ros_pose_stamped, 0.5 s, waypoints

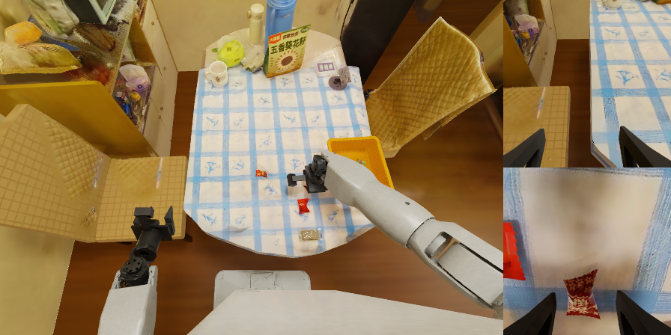R 488 -176 25, 0 0 -100, 100 9 0, 48. L 348 344 188, 89 0 -47, 0 -100 0, 61. Base. Head 0 66. Camera 161 59 959, 40 0 -92, 0 -100 0
right_pose: {position: {x: 0.4883, y: -0.1760, z: 0.0248}, orientation: {x: 0.673, y: 0.740, z: -0.002, w: 0.000}}
right_gripper: {position: 0.0484}
left_pose: {position: {x: 0.3480, y: 0.3441, z: 0.1880}, orientation: {x: -0.856, y: -0.001, z: -0.517, w: 0.001}}
left_gripper: {position: 0.0609}
base: {forward: 0.0000, left: 0.0000, turn_left: 0.000}
head: {pan: 0.000, tilt: 1.159}

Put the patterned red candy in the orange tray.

right_pose: {position: {x: 0.4885, y: -0.1757, z: 0.0164}, orientation: {x: 0.673, y: 0.740, z: -0.003, w: 0.000}}
right_gripper: {position: 0.0203}
left_pose: {position: {x: 0.3481, y: 0.3439, z: 0.1879}, orientation: {x: -0.856, y: -0.001, z: -0.517, w: 0.001}}
left_gripper: {position: 0.0610}
base: {forward: -0.0001, left: -0.0002, turn_left: 0.000}
head: {pan: 0.000, tilt: 1.160}
